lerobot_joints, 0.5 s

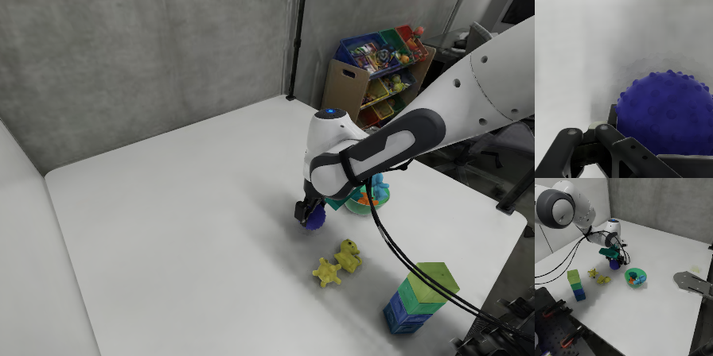R joints 13 57 1 -88 -1 142 0, 655 163 46, -5 -1 -100, -26 96 0, 78. Camera 281 543 655, 65 -38 -67, -47 -88 4
{"j1.pos": 13.2, "j2.pos": 56.6, "j3.pos": 0.9, "j4.pos": -88.0, "j5.pos": -1.1, "j6.pos": 141.9, "j7.pos": -0.2, "grip.pos": 89}

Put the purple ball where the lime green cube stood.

{"j1.pos": 13.5, "j2.pos": 58.3, "j3.pos": 0.6, "j4.pos": -86.7, "j5.pos": -1.2, "j6.pos": 144.7, "j7.pos": 0.6, "grip.pos": 43}
